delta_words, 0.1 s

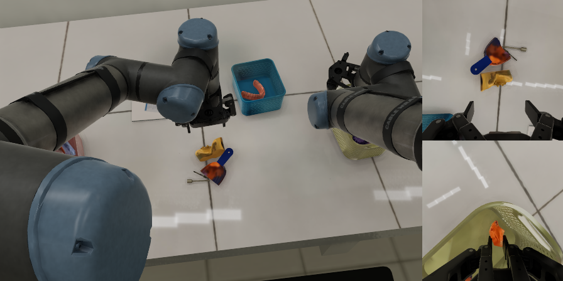R 365 827 601, 8 98 19, 50 -21 84, 21. L -44 766 521, 0 100 0, -98 0 -18, 88. Camera 855, -3 85 53, 100 4 0

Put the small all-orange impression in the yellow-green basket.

R right 1 down 2 tipaway 0 close 21 L near 1 tipaway 0
